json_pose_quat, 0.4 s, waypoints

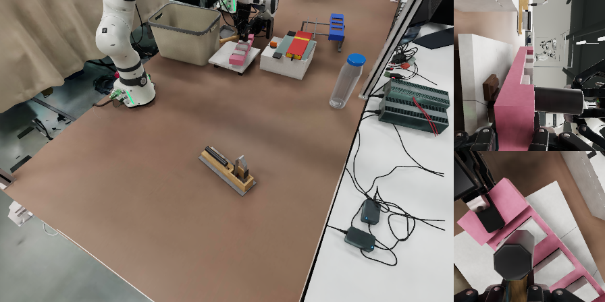R 290 -4 145, -6 -11 -99, 88 -47 0, 19. L 292 66 99, -2 -100 -4, 1 -4 100, 33. Camera 862 -1147 851, -31 50 -81, 88 48 -3
{"right": {"position": [0.290, -0.004, 0.145], "rotation": [0.033, 0.856, 0.513, -0.057], "gripper": 0.019}, "left": {"position": [0.292, 0.066, 0.099], "rotation": [0.693, 0.721, -0.003, -0.011], "gripper": 0.033}}

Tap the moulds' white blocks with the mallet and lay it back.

{"right": {"position": [0.296, -0.051, 0.165], "rotation": [0.029, 0.857, 0.511, -0.055], "gripper": 0.000}, "left": {"position": [0.291, 0.065, 0.101], "rotation": [0.695, 0.719, -0.003, -0.011], "gripper": 0.000}}
